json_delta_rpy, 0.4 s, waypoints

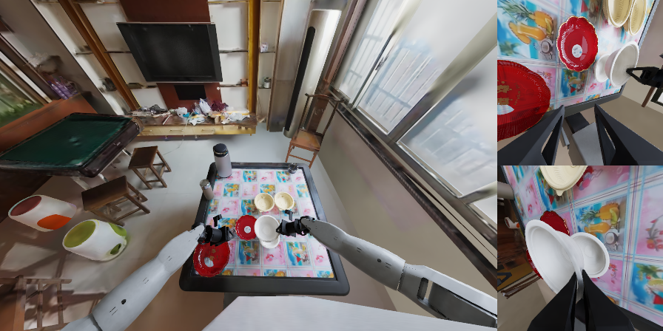R 409 -115 130, 12 54 -84, -14 -82 -55, 8. L 356 164 189, 10 -55 -83, 14 -82 56, 48. Base. Camera 156 60 1010, 66 0 -75, 0 -100 0

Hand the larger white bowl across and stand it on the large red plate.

{"right": {"position": {"x": -22.6, "y": 67.7, "z": 4.9}, "rotation": {"roll": 1.1, "pitch": 0.6, "yaw": 0.2}, "grip": 0.00}, "left": {"position": {"x": 0.2, "y": -0.1, "z": 0.1}, "rotation": {"roll": -0.1, "pitch": 0.1, "yaw": 0.0}, "grip": 0.52}}
